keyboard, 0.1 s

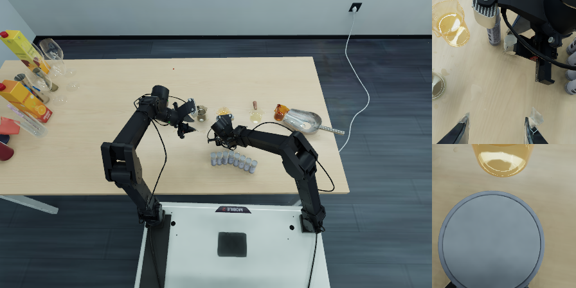R 31 937 531, -9 84 53, 99 0 16, 37. L -108 811 516, 65 75 14, 23 -1 -97, 43. Camera 957, -1 88 47, 100 1 0

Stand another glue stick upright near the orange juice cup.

R> r2 L> d1
